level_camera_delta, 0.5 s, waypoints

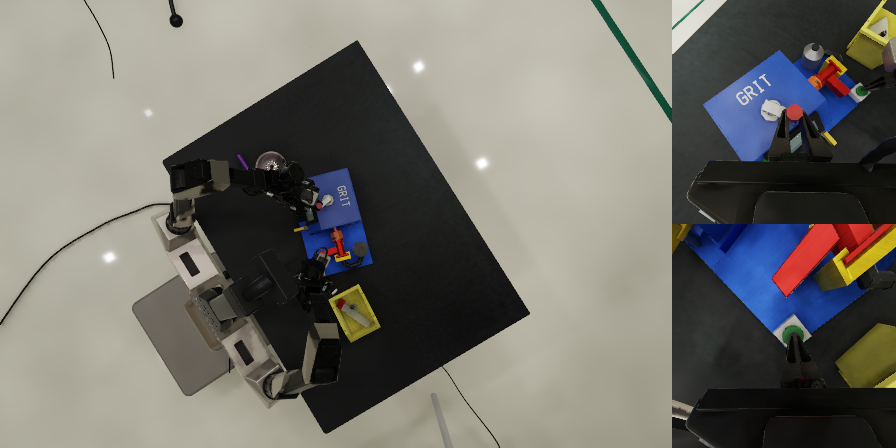R -68 1414 -88, 14 94 30, 90 1 -44, 0. L -60 1300 132, 70 63 -34, -43 0 -90, 18. Camera 1459, 0 100 6, 100 0 0

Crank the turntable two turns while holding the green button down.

R499505498498499500500 L492502539501499501482
